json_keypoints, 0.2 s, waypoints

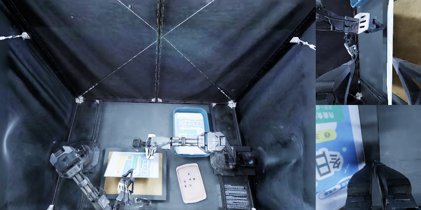R 44 35 57, 2 14 -99, 100 -7 1, 0. L -125 119 210, 81 -36 -46, -49 -1 -87, 64. Camera -211 11 1238, 44 -2 -90, 2 -100 3
{"right": {"points": [41.5, 18.8, 175.9, 33.9, 35.9, 56.9, 53.8, 34.4, 57.1]}, "left": {"points": [-222.1, 162.1, 264.9, -145.4, 118.3, 173.4, -103.8, 119.0, 246.8]}}

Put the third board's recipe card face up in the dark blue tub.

{"right": {"points": [38.2, 22.8, 176.4, 28.8, 35.5, 57.0, 48.8, 34.6, 57.0]}, "left": {"points": [-200.8, 153.5, 255.7, -117.2, 113.8, 168.5, -79.8, 116.3, 243.8]}}
